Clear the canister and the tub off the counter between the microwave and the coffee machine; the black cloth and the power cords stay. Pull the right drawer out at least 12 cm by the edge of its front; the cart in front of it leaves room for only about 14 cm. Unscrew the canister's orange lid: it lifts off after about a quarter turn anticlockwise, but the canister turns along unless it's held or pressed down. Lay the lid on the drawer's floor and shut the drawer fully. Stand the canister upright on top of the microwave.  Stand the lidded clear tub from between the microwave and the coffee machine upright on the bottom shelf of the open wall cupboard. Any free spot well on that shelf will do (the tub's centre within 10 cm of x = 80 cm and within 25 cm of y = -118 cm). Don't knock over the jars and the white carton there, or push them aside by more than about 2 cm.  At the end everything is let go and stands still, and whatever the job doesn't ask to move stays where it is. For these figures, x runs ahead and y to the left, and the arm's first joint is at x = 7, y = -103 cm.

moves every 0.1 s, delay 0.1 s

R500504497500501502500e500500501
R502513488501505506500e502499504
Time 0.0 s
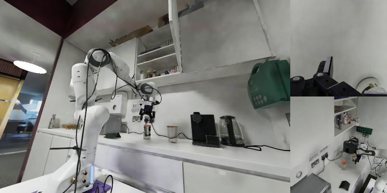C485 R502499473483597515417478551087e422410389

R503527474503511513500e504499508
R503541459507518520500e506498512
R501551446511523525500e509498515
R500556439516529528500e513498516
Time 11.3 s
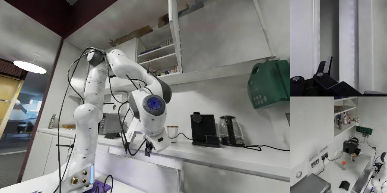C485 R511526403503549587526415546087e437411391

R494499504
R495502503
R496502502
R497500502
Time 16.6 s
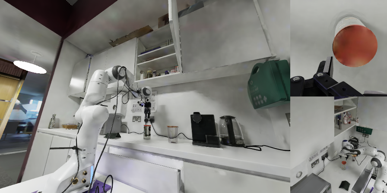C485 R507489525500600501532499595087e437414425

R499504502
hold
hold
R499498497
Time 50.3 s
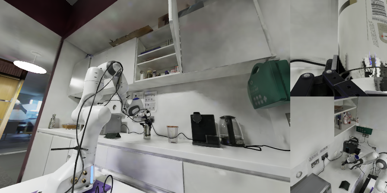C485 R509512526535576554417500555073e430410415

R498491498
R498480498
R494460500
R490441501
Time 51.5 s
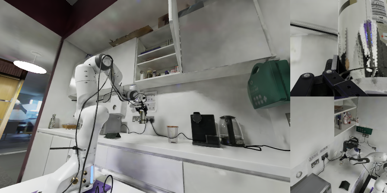C485 R494472534532576556414498552073e417409399

R494464493498505498490
R500478491498505498490
R503488490498505498490
R504492490498505498490
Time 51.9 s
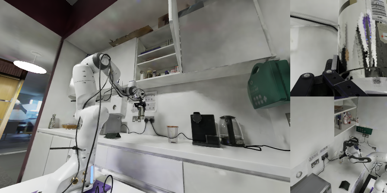C485 R492465535532576556414498552073e414409397

R504492490498505498490
R503492490498504498490
R502491491498504499490
R500492493
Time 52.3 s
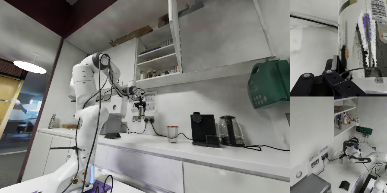C485 R493464534534577554416500554073e414409397

R500494496
R499498498
hold
R501502501
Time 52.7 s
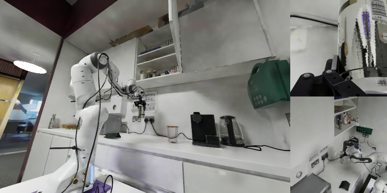C485 R493462533536577553417500556073e412410396

R501502501
R501502501
R500502501
R500502501
R500502501
R500502501
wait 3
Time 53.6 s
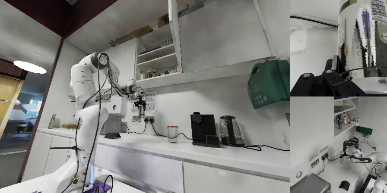C485 R493463533536577553417500556073e413410396

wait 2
R496498506501498500490e502500501
R484492519501495500490e507499504
R465484539501491501490e513498510
R442475561501487501490e521497519
R421469577500483502490e526497529
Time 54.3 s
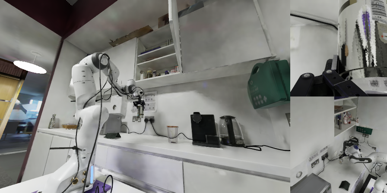C485 R485460540532576556413500550073e414409398

R402465587499481503490e527498540
R386463590499480503490e525501550
R419474566499486502490e518501542
R410475563499486501490e512504547
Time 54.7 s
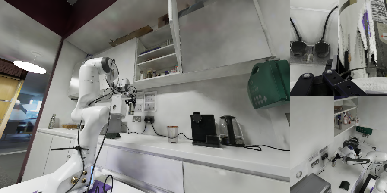C485 R451450563519576562405498531073e419409407

R398475559498486500490e505507551
R373471559499484500490e498510556
R402478544499488500490e497508544
R400480537499489500490e491510544
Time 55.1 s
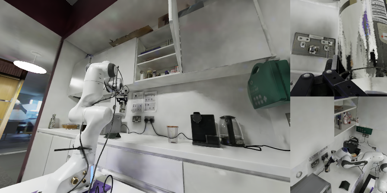C485 R418443577509577564401499515073e420411418

R404482529499489500490e487512542
R399482524499489499490e482513540
R407484518500491499490e480513535
R433489513500494499490e482511527
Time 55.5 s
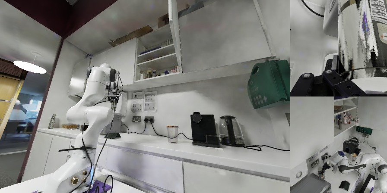C485 R388438583501577564400499503073e417413427

R465493510e488508519
R490496508
R501497506
R502498504
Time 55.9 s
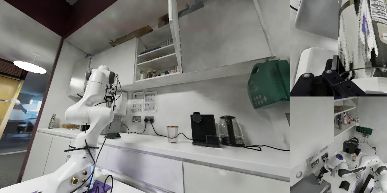C485 R380437585500576565400499500073e414415431

R499498502
R497499501
R497499501
R498500501
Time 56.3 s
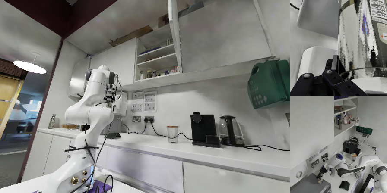C485 R380437585500577564400500501073e413415432

hold
hold
hold
hold
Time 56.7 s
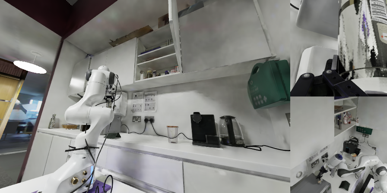C485 R380437585501577564400500501073e413415432

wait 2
R500509499
R500518499
R500528499
R500535499
R499531499
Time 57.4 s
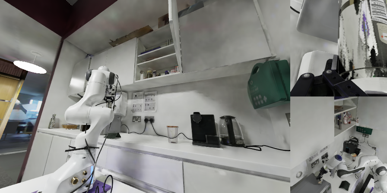C485 R380442585501578563400501501073e413415432

R500526499
R500520498
R500517497
R500511497
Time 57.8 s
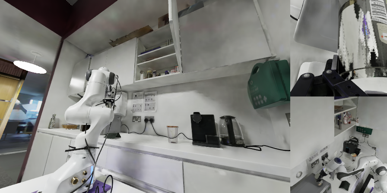C485 R380449586502578562400501501073e413415432

R500507496
R500507495
R500507495
R501507494501500501514
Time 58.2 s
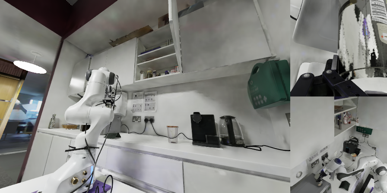C485 R379449586501578563400501501073e413415432

R501507494501500501514
R501507494501500501514
R501506495500500501508
R501503496
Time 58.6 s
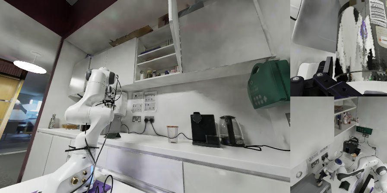C485 R379451586501577564400500501087e413415431

R501501497
hold
hold
hold
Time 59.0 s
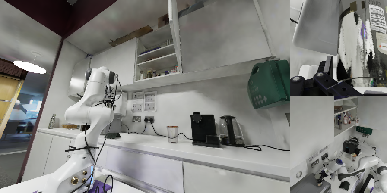C485 R380451585501577564400500501087e414414430

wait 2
R500492496
R500484490
R499477479
R499473470
R499477459
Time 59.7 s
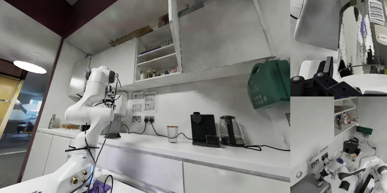C485 R380445582500575566400499501087e415413426

R498483455
R499488456
R499493461497500499500
R500497470497501498500
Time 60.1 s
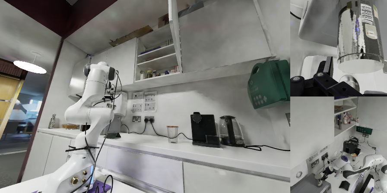C485 R379439572499575566400499500087e417411419

R500499475498501498500
R500499479498501498500
R500499481
R500499483
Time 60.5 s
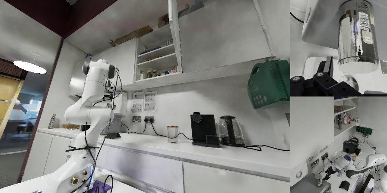C485 R379438567499575566400499500087e418410413

R500498483
R500498484497500498500
R499498484497500498500
R499499487
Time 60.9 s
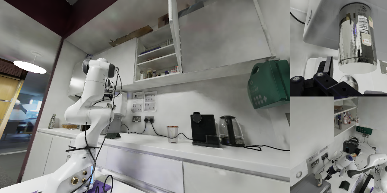C485 R380437564499576565400499501087e419409411

R499500489
R499501492
R499501493
R499501494
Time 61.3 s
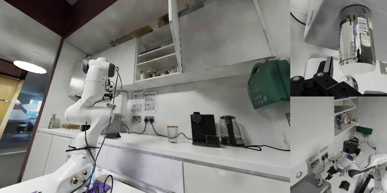C485 R380437563499576565400499500087e419409409

R499501494
R499500496
R499499498
hold
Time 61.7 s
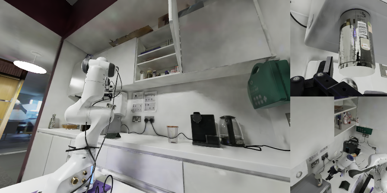C485 R379437561500577564400500500087e419409409

hold
R500499502
R500499502
R499498502
R499499502
R499499502
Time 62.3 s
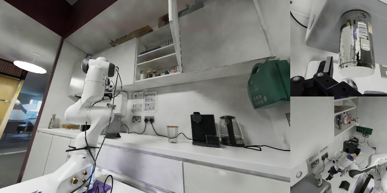C485 R380437561501577564400501500087e419409409

R499500502
R499501502
R499501502
R504504503500500499500e500500501
R519511505499500494500e500500501
R541522506498500487500e501500501
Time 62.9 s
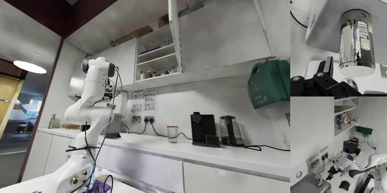C485 R380437561502577564400502501087e419409409

R569536507495499478500e502500501
R596549504491497470500e503500499
R618560497487495464500e503500498
R635566487482493459500e504500497
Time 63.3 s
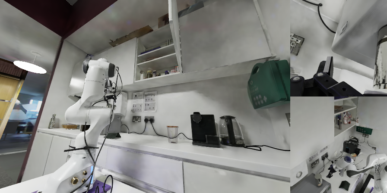C485 R405449564524578558404529501087e419409411

R597549485485493470500e503499495
R601550474480492469500e503499494
R612552461474490465500e503499493
R588540466479491473500e502499492
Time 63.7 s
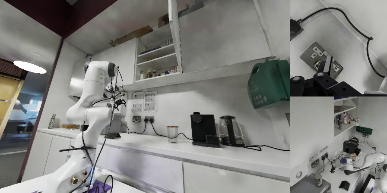C485 R440464559550574545421560489087e421409412

R601546454473491471500e502499493
R611549441465489468500e502499493
R584539450471490476500e501499493
R591544438466490476500e501499493
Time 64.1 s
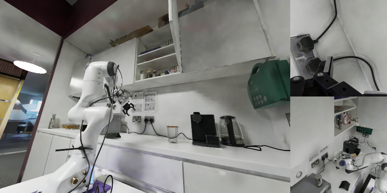C485 R474477546571565527444575465087e422409412

R594544426459488475500e501499493
R604548409451487474500e501499493
R572538428462491483500e500499493
R564536424461491486500e500499493
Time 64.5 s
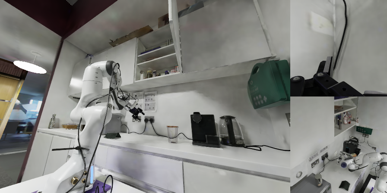C485 R505488525585552510467566432087e423409412

R557533422458490487500e499499493
R558535412453489487500e499499492
R553537410453491490500e499499493
R541534416457492493500e499499493
